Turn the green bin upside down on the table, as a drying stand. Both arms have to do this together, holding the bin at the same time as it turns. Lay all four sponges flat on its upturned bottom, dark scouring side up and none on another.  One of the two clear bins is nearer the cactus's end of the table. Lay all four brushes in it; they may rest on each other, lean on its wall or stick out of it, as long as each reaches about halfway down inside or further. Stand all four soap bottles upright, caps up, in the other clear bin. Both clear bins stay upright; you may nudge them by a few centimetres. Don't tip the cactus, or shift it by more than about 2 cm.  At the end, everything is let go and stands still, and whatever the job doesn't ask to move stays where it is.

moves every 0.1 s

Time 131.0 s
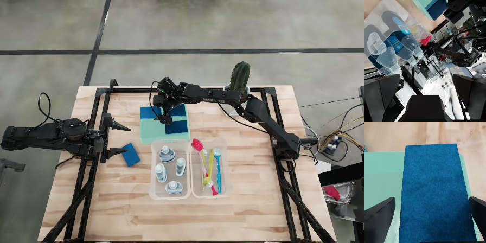C565 R464714362429570496494500600071 L447679313594535503519443580079

L496516505463480516500
R504491501 L494518504457474518500
R507482499500501499500 L493518503457471518500
R523473494502502497500 L493519500459469518500
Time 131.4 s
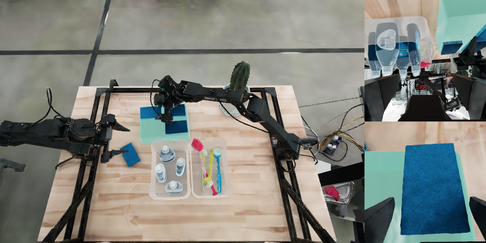C565 R467710361430571496495500600072 L445686316580560507492499600079

R536466490504504496500 L493519501460465517500
R549469484505504494500 L492520499463462517500
R555473481505504494500 L492519499465460517500
R560480478505503494500 L492520498469458517500
